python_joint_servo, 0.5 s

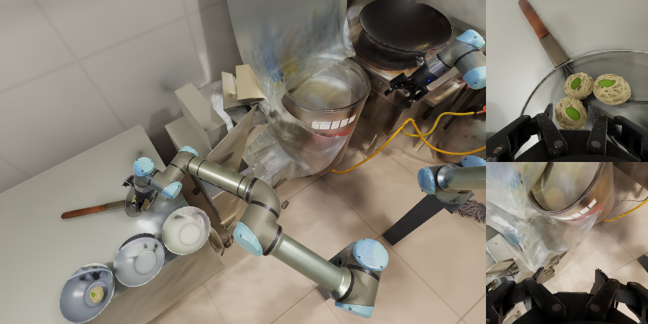R joints 65 -120 112 -91 -61 -159, 393 -196 285, 31 39 -86, -60 -63 -50, 88. L joints 119 -24 24 -109 -75 -181, 741 939 34, 15 36 -92, 56 -80 -22, 65. Camera 1 745 1122, 50 -24 -83, -55 -83 -9
right.servo_j([1.135, -2.087, 1.962, -1.589, -1.058, -2.782])
right.gripper.move(0.088)
left.servo_j([2.071, -0.416, 0.423, -1.898, -1.317, -3.167])
left.gripper.move(0.065)

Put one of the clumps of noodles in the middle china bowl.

left.servo_j([2.071, -0.416, 0.422, -1.897, -1.317, -3.167])
left.gripper.move(0.049)
